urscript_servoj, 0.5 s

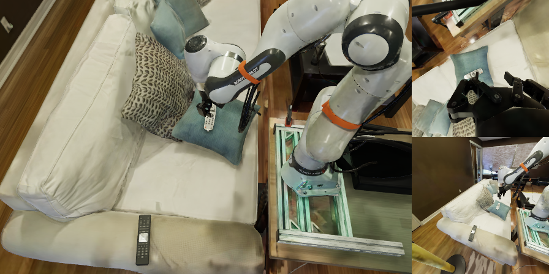R joints -15 -12 -6 -150 -17 131 19, 350 -170 604, -17 -13 -98, 47 86 -20, 72. Camera 303 558 1486, 6 -56 -83, -99 -11 0
servoj([-0.2591, -0.2117, -0.1061, -2.6258, -0.2888, 2.2898, 0.3402])
rq_move(40)

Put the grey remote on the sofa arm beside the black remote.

servoj([-0.3692, 0.1577, -0.2006, -2.5642, -0.3748, 2.6959, 0.8492])
rq_move(41)
